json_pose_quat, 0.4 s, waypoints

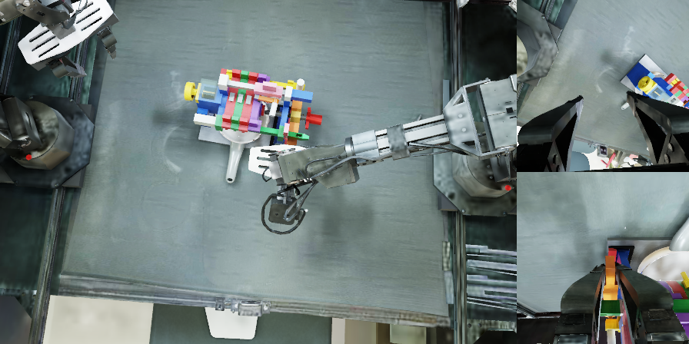R -15 -59 86, 31 -3 -95, 8 100 -1, 10. L 84 292 263, 5 -11 -99, 57 -81 12, 50. Camera -272 -11 1031, 23 1 -97, 7 -100 0
{"right": {"position": [-0.015, -0.059, 0.086], "rotation": [0.158, 0.039, 0.987, -0.011], "gripper": 0.010}, "left": {"position": [0.084, 0.292, 0.263], "rotation": [0.059, 0.952, 0.301, 0.007], "gripper": 0.050}}

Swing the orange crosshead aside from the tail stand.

{"right": {"position": [-0.004, -0.125, 0.086], "rotation": [0.155, -0.194, 0.968, 0.027], "gripper": 0.000}, "left": {"rotation": [0.059, 0.952, 0.300, 0.006]}}
